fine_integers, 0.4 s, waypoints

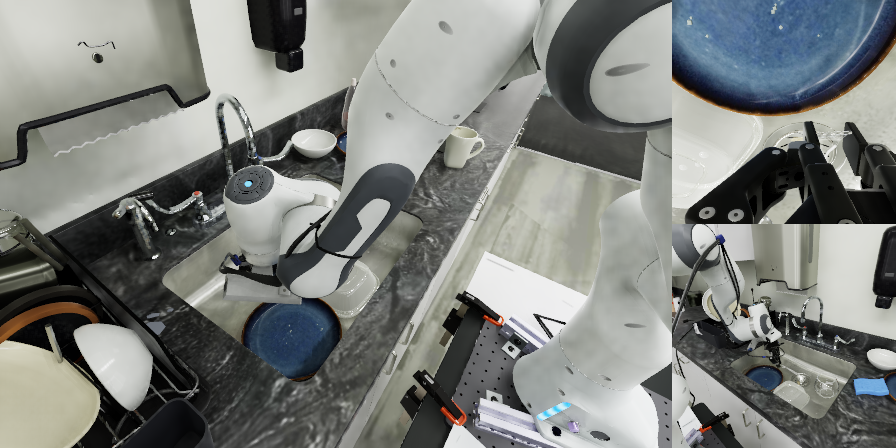R 562 142 -49, 16 -21 -96, 84 55 2, 25. Camera 203 456 543, 42 -63 -66, -81 -59 5
56248,14207,-4905,13776,25454,-1620,2498

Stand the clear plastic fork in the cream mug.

52196,11330,12866,14149,25440,-1746,5
